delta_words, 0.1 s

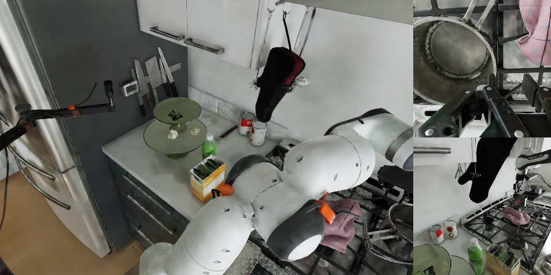R 613 668 535, 15 99 6, -71 6 70, 37. Camera 892, 1 63 78, 100 -2 0

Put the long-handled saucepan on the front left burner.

R right 13 down 5 near 1 tipnear 2 cw 1 tipright 1 open 1
